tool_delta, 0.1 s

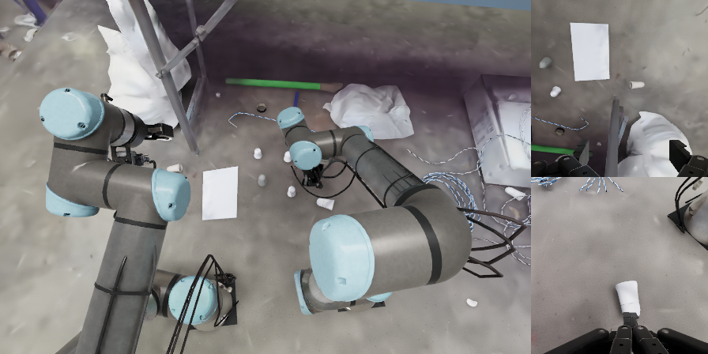R 168 902 446, 37 89 -26, -49 -6 -87, 0. L -312 579 429, -6 87 50, -100 -1 -10, 88. Camera 1007, -2 88 47, 100 2 0

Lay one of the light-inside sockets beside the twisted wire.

R506501514502497497541
